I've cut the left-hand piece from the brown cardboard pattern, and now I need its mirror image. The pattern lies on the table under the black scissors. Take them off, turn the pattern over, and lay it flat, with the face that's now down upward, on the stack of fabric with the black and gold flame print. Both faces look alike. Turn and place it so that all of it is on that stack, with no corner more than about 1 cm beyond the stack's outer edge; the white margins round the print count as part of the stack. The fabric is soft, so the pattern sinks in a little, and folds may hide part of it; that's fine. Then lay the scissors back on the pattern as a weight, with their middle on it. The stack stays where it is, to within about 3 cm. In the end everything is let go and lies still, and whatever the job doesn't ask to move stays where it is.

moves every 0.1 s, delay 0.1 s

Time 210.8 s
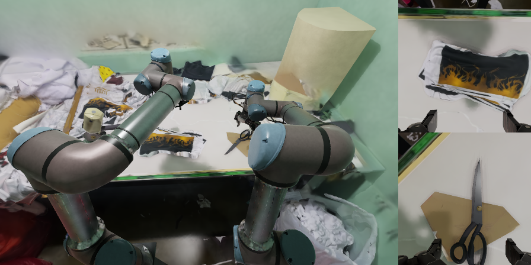C549 R562705430500600501428500569087 L461663433499600509400500496087

R498506504 L505503505
R499503502 L503501502
hold
hold
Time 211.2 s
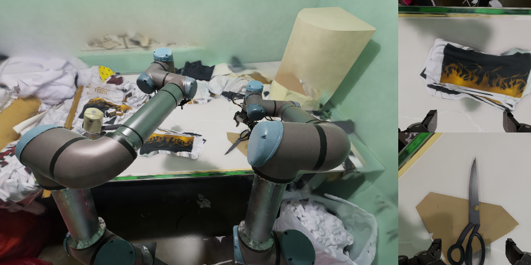C549 R561706430500600500429500570087 L462664435499600509400500496087

hold
hold
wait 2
R497506499500500500462
R494513497500500500462
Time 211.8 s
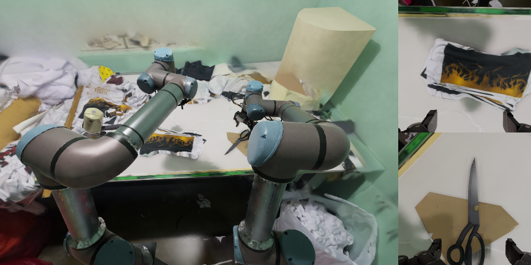C549 R561706431500600500429500570087 L463664435499600509400500496087

R489529495500501500462
R485544492
R486553493500501500476
R488557494500501500491
